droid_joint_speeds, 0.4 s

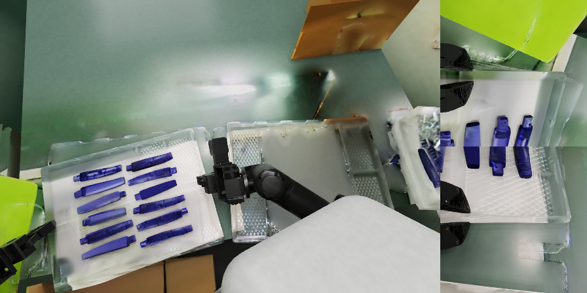R joints -19 -11 47 -100 -87 41 -66, 374 88 17, 36 29 -89, 10 -96 -27, 12. L joints 23 47 37 -84 39 57 -34, 314 612 16, 54 -14 -83, 17 -95 27, 13. Camera 162 71 859, 35 -7 -93, -19 -98 0

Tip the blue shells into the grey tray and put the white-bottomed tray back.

[-0.02, 0.02, -0.03, -0.03, -0.06, 0.03, -0.06, 1.00, -0.02, -0.01, 0.03, -0.10, 0.04, 0.13, 0.05, 1.00]
